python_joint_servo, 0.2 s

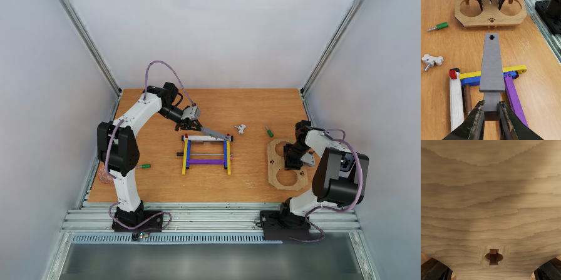R joints -12 91 53 -53 -2 85, 246 -356 45, -1 4 -100, -99 14 2, 64. L joints -17 115 100 -70 57 82, 340 52 201, -20 -81 -55, -97 22 4, 14. Camera -107 4 858, 51 0 -86, 0 -100 0
right.servo_j([-0.217, 1.586, 0.921, -0.918, -0.029, 1.485])
right.gripper.move(0.064)
left.servo_j([-0.298, 2.012, 1.754, -1.228, 0.988, 1.426])
left.gripper.move(0.014)

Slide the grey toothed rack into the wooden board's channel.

right.servo_j([-0.206, 1.595, 0.897, -0.866, -0.033, 1.529])
right.gripper.move(0.023)
left.gripper.move(0.000)
